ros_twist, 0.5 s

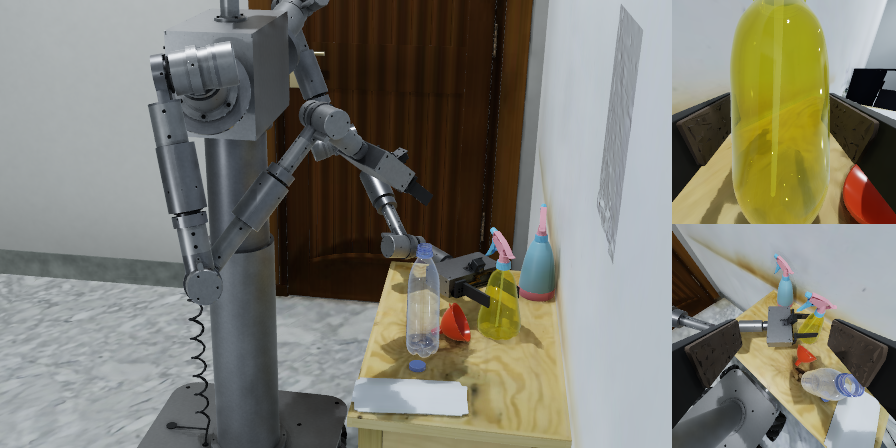R 427 -113 316, 59 49 -64, 65 -76 1, 78. L 617 -92 87, 67 -75 0, -75 -67 -1, 71. Base. Camera 584 -1804 931, -17 91 -38, 98 18 0

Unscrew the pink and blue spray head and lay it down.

right_twist: {linear: {x: 0.000, y: 0.000, z: 0.000}, angular: {x: 0.00, y: 0.00, z: 0.00}}
right_gripper: {position: 0.078}
left_twist: {linear: {x: 0.002, y: -0.004, z: 0.022}, angular: {x: -0.01, y: -0.01, z: -0.01}}
left_gripper: {position: 0.063}
cmd_vel: {linear: {x: 0.000, y: 0.000}, angular: {z: 0.000}}
